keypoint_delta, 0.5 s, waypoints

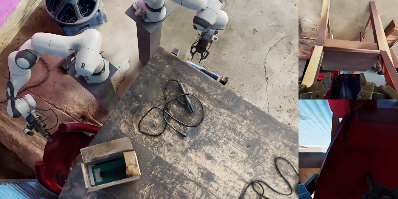R -603 2085 224, 67 3 -75, -3 100 1, 88. L 344 2301 849, -31 62 -72, 92 0 -39, 57. Camera 2015, 0 97 23, 100 0 0

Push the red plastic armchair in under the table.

R529505512503504501499503502 L500500500496500502504500498
